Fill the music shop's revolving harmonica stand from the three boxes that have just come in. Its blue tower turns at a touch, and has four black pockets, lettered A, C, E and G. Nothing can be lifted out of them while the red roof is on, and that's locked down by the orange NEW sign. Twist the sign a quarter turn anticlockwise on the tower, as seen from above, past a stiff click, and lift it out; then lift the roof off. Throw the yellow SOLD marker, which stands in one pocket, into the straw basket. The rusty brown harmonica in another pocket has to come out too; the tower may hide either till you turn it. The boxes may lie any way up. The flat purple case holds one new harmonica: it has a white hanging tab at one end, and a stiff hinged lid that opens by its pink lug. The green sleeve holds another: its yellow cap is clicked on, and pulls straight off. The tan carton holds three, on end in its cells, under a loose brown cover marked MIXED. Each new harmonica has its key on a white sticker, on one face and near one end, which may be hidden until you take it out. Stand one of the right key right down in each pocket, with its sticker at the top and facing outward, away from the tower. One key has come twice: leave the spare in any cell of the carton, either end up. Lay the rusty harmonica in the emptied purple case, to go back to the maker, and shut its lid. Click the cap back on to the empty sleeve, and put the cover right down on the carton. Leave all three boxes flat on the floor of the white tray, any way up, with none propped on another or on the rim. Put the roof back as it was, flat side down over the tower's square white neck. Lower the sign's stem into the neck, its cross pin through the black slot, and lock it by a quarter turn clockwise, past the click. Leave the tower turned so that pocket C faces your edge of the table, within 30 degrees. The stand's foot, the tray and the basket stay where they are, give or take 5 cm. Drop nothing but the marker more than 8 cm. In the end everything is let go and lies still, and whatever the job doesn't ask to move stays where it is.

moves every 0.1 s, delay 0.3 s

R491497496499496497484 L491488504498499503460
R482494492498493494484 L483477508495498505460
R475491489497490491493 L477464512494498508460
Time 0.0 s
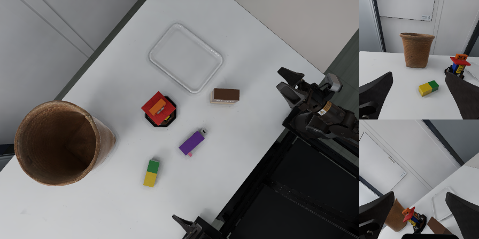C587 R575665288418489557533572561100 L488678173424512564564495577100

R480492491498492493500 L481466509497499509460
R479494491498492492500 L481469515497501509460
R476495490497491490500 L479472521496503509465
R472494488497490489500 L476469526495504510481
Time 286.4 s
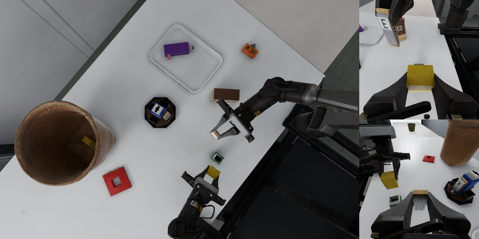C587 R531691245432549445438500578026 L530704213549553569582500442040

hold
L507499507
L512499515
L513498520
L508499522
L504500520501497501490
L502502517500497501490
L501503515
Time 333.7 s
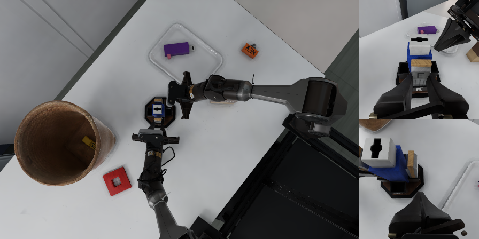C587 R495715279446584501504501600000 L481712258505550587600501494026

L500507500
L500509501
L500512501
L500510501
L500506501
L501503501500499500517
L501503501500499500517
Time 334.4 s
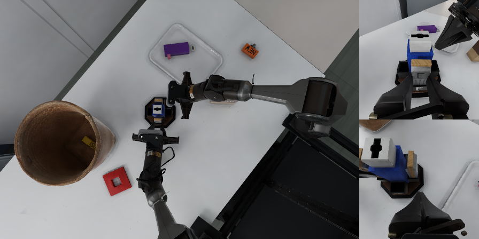C587 R495715279446584501504501600000 L481714258505550587600500494026

L501503501500500500514
L501502501
L501502501
L501502501
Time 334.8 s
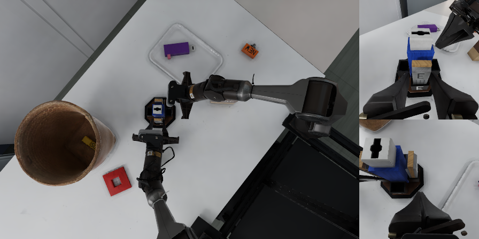C587 R495715279446584501504501600000 L481714258505550587600500494041

L500502501
R508504487501500501540 L500502501
R515508475502500503540 L500502501
R519511467503499504540 L500502501
R512509460503497507524 L500497493
R505505459503496510510 L499493484
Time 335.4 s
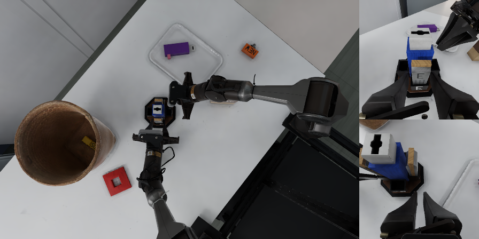C587 R497716278446584501504501600022 L481715258505550587600500494042

R500502457503495511500 L499489477
R496499456502494512500 L492481476500496503500
R492497455502493513500 L487476477501493505500
R491496455501493514500 L482474478501490507500
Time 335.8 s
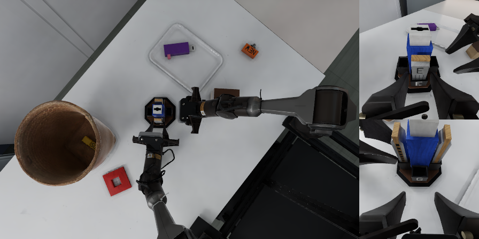C587 R502719265442581501501499600056 L481714255506550586600499494042

R488493455499493514500 L476474477500487508500
R487492455498493514500 L472474477499485508500
R487493455498493514500 L470474477499484508500
R487494455498493513500 L470475476499484508500
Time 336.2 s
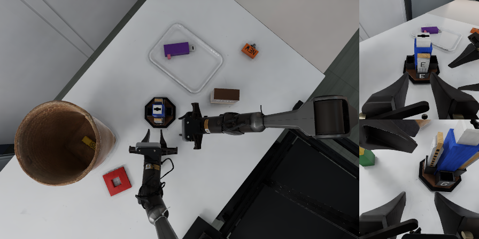C587 R501719251432573498494496600056 L478707247498549587600504500042

R486494455497493513500 L470476474499484507500
R485492456496493513500 L470476473499483507500
R488494470497495510500 L479484481499488505500
R486489470497495511500 L479484479499488504500
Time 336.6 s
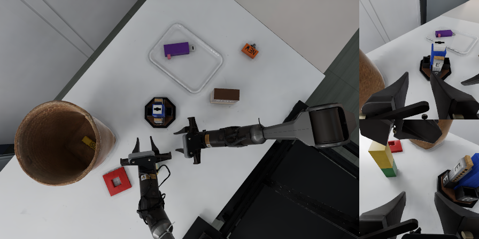C587 R497715237422562491486497599056 L469698240480548586598513515042

R483485466496495513500 L477482475499486504500
R480482462495495515500 L474479471499484505500
R477486465495495513500 L473478468499483504500
R475491472496496510500 L474478466499482503500
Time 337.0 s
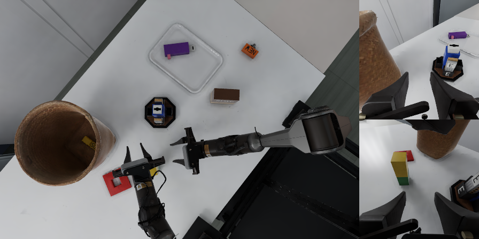C587 R494713227416553485481498598056 L462691234466546582594519528042

R475495476496497508500 L476480465499482502500
R483497484498498506500 L478482462498482501500
R492498488499498504500 L479484460497482500500
R497499492 L481486461498482499500
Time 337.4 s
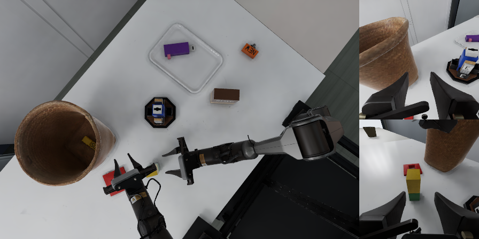C587 R486709218411541480478500598056 L454683224450544575587523544042

R497500493 L484488459498482497500
R497500493 L486490457497482496500
R498500493 L490493461498484495500
R498500493 L494498459497483492500
